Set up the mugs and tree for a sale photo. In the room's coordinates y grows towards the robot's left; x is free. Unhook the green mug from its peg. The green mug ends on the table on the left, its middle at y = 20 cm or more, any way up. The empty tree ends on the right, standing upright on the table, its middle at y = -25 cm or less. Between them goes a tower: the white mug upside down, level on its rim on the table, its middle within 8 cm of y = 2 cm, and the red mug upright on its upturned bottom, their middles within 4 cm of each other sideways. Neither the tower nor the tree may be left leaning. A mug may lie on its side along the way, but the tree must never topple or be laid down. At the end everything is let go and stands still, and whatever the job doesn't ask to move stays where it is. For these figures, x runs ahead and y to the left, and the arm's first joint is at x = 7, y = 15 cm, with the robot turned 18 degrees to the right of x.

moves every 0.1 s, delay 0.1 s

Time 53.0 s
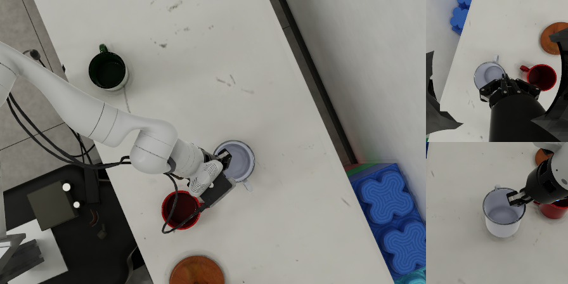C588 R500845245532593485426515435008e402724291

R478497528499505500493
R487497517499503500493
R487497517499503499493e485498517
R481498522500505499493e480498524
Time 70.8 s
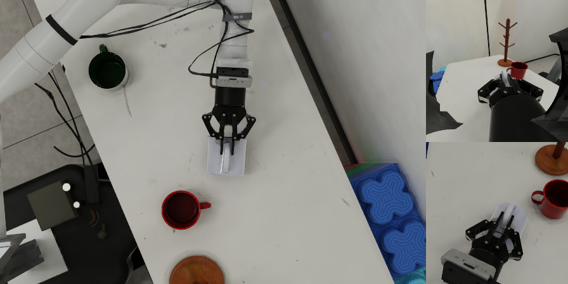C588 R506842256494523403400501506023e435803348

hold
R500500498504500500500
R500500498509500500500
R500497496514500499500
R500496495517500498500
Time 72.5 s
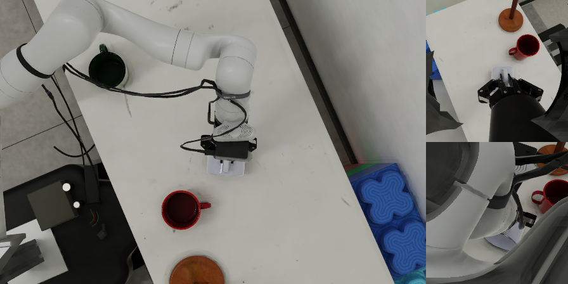C588 R506844252497592461400500506023e433753312

R500498495519501499500
R501499495519500498500
R500499496519501498500
R499499496519501498500
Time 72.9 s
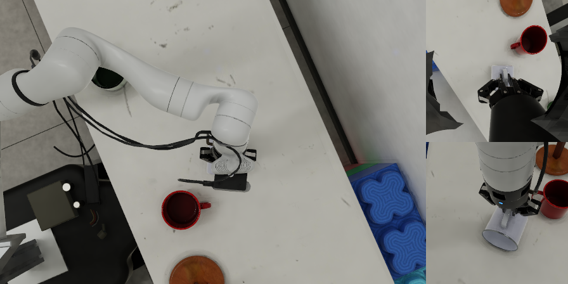C588 R506844251499600491400500506023e434746289

R500500495518501498500
R500500495518501499500
R500501496519500499500
R501501495519500499500
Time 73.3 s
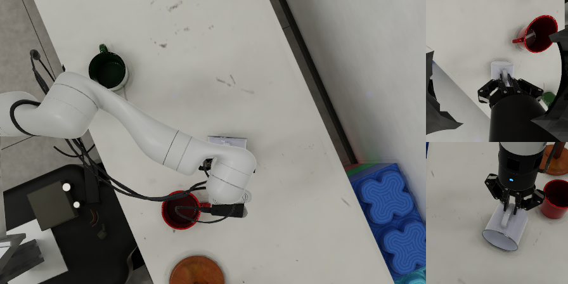C588 R506844250501599515400500506023e434746270

R500502495519501499500
R500502495518501499500
R500502496515500499500
R500502497511500499500
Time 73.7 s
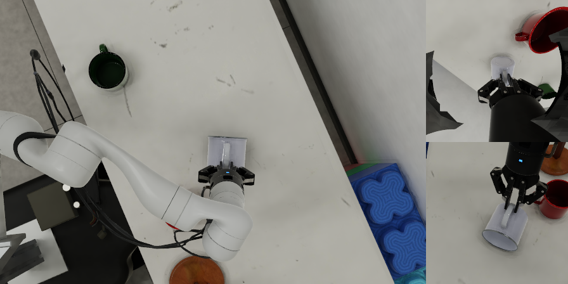C588 R506845248502592539400500507023e435750252

R500501498506500499477
R500501499502500500477
R500500500500500500487
R500500500500500500487
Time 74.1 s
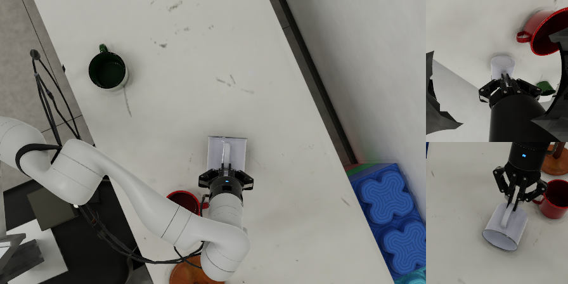C588 R506845248503590543400500507014e435753246

R500500501500500500487
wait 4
R501491500497499500490
R502482500493498500490
R506480502487495500490
R508482503484493499490
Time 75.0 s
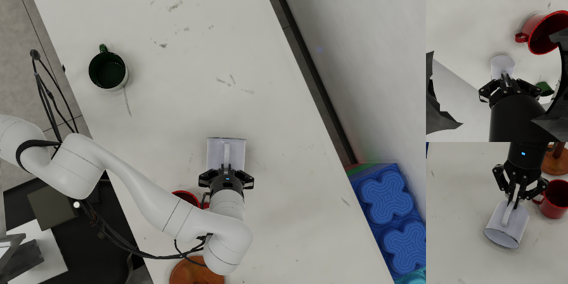C588 R507840248500595531400499502014e436751254

R510486505483491499490
R510489505483489499490
R511492507484488498490
R511493508484489497490
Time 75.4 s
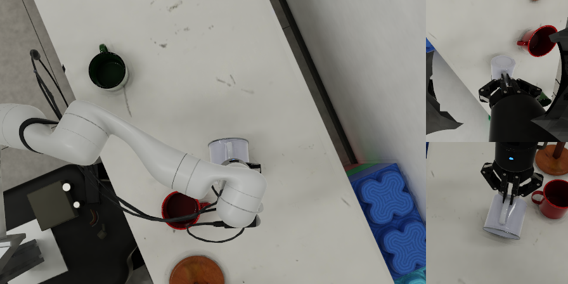C588 R510837249498599510401500489014e437750268

R509494510484490497490
R507494512483491497490
R504496516482493496490
R500498520482495495490
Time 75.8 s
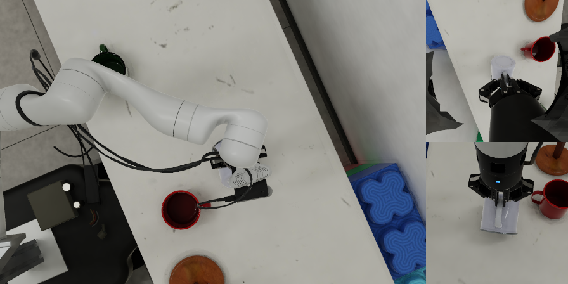C588 R513837253503599486403499477014e434747290

R496499523482497495490
R494500523481499494490
R493503525480499494490
R493504527480499495490
